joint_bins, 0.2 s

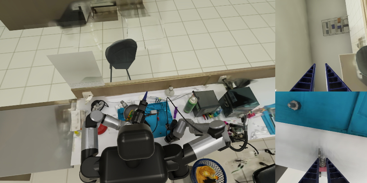R joints -61 -92 95 -129 -75 44 -49, 170 -293 16, -5 16 -98, 20 -97 -17, 15. L joints -92 26 -95 -113 -25 90 78, 459 -136 359, 87 -47 13, 19 9 -98, 21. Camera -83 -35 1323, 50 -3 -86, -11 -99 -2

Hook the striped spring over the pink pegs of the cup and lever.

128 128 128 128 128 128 129 0 128 128 128 128 128 128 128 50
